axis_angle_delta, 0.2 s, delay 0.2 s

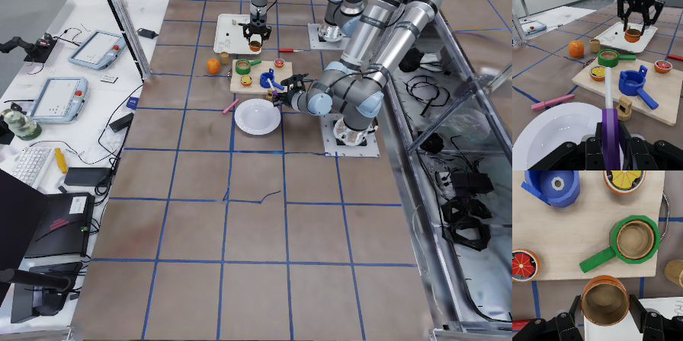R 451 -106 131, 6 -7 -100, 100 -1 6, 58. L 351 287 158, 41 -70 -58, -86 -51 -1, 19. Camera 462 1122 1000, -2 -48 -88, -100 -1 3

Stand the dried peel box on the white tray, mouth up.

right position: 5.9 -15.3 -2.4; rotation: 0.63 0.78 0.00 6.7; gripper: 5.7
left position: 0.0 0.0 0.0; gripper: 0.0
